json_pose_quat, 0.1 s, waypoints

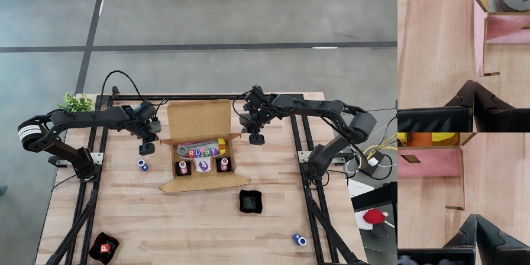R 162 -187 69, -3 42 -91, 100 7 0, 0. L 128 188 69, 4 -42 -91, -100 -9 0, 0. Camera -305 10 1041, 43 0 -90, -1 -100 0
{"right": {"position": [0.162, -0.187, 0.069], "rotation": [0.157, -0.664, -0.716, -0.148], "gripper": 0.000}, "left": {"position": [0.128, 0.188, 0.069], "rotation": [0.145, 0.721, -0.659, 0.157], "gripper": 0.000}}

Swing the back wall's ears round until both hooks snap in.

{"right": {"position": [0.162, -0.174, 0.068], "rotation": [0.159, -0.661, -0.718, -0.145]}, "left": {"position": [0.132, 0.175, 0.070], "rotation": [0.148, 0.717, -0.662, 0.158]}}
